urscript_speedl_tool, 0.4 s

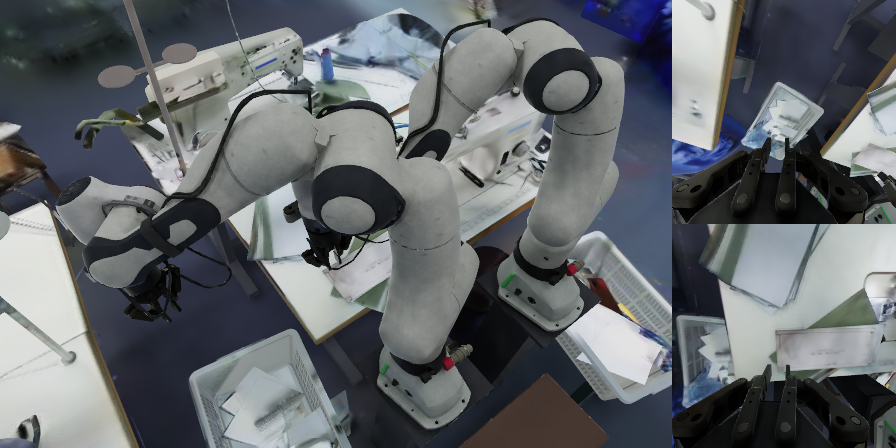R -13 1008 632, 14 99 -2, 82 -11 56, 26. L -359 930 458, 22 97 -13, 52 0 85, 25. Camera 1121, 0 80 60, 100 1 0

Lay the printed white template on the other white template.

speedl(in_tool([0.002, 0.000, -0.010, 0.00, 0.00, 0.01]), a=5) # right
rq_move(178) # right
speedl(in_tool([0.000, 0.000, 0.000, 0.00, 0.00, 0.00]), a=5) # left
rq_move(180) # left
